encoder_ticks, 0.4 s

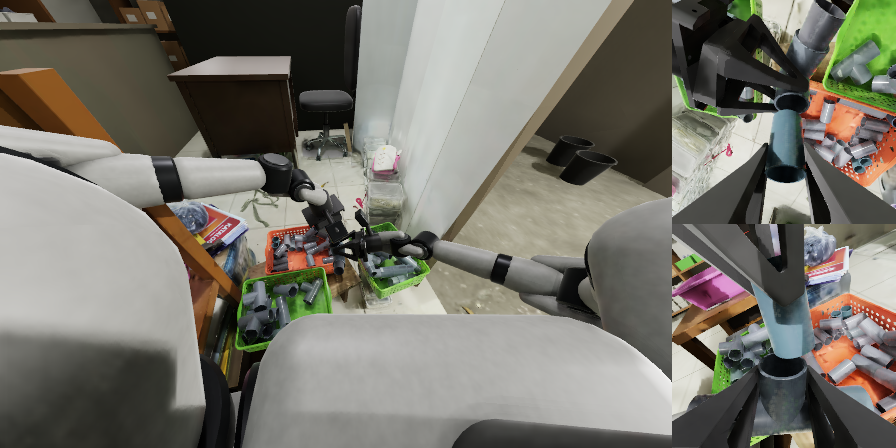R joints -25 46 -56 -104 46 4 -40, 421 51 220, 2 97 -24, 93 -11 -36, 38. L joints -66 55 -74 -113 -24 -13 -58, 442 75 283, 11 -21 -97, -43 87 -23, 29. Torso joints 200. Base. Camera 64 60 700, 69 -1 -72, 0 -100 1
1767,2571,1410,868,2573,2095,1588,38,1299,2676,1209,758,1776,1904,1384,29,200,0,0,2048

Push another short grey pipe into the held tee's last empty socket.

1767,2571,1410,868,2573,2095,1588,0,1299,2675,1206,755,1776,1907,1384,0,200,0,0,2048
